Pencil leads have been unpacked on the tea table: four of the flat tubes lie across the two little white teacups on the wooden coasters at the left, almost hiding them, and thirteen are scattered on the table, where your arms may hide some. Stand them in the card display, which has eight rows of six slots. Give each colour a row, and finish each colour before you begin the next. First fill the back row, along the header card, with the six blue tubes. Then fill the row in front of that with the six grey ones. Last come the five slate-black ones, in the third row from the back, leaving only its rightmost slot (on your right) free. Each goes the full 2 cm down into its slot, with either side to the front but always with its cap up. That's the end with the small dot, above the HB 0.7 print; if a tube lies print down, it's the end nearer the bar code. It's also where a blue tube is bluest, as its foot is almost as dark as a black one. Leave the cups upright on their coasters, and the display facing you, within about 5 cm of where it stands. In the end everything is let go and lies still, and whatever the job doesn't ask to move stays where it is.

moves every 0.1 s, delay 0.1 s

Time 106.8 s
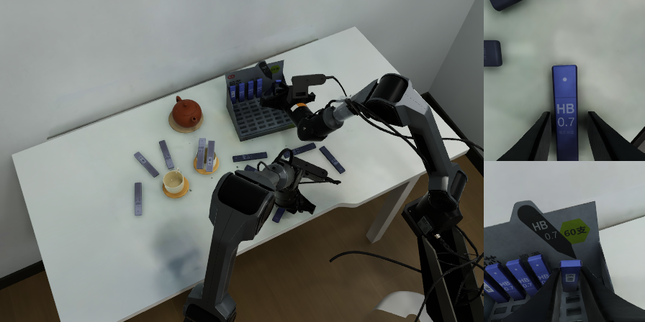C557 R526757479465527590593521530017 L530781391508599515588501452031

R495489501502499503490
R495489501502500503490
R496490501
R497491501
R499494500
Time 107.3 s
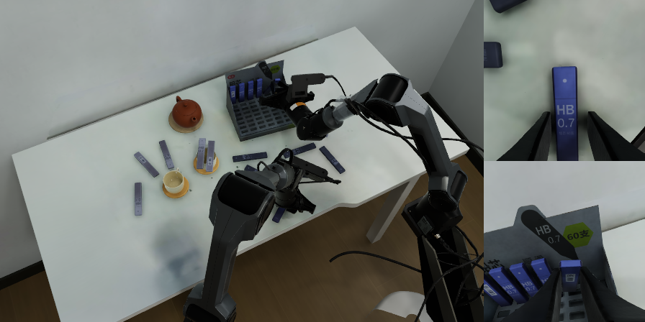C557 R526755479464526590593522530017 L530781392508598516588501452031

R500495500
R500496500
R500497500
R500497500
R500498500
